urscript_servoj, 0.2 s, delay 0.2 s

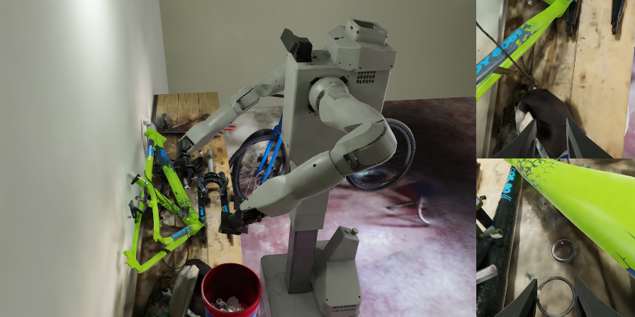R joints -41 -37 67 67 -37 -3 54, 603 -71 59, 2 86 -51, 98 -11 -15, 32. L joints 0 108 -36 -109 31 -13 26, 459 471 260, 41 -45 -80, -91 -10 -41, 26. Camera 534 1576 1332, -9 -82 -56, -99 11 0
servoj([-0.7176, -0.6432, 1.1636, 1.1751, -0.6416, -0.0441, 0.9471]) # right
rq_move(164) # right
servoj([0.0061, 1.8815, -0.6241, -1.8984, 0.5490, -0.2308, 0.4562]) # left
rq_move(180) # left

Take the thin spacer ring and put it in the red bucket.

servoj([-0.7408, -0.7008, 1.1460, 1.2551, -0.6544, -0.1016, 1.0218]) # right
rq_move(200) # right
servoj([0.0147, 1.8512, -0.6448, -1.9520, 0.4046, -0.3013, 0.3186]) # left
rq_move(182) # left
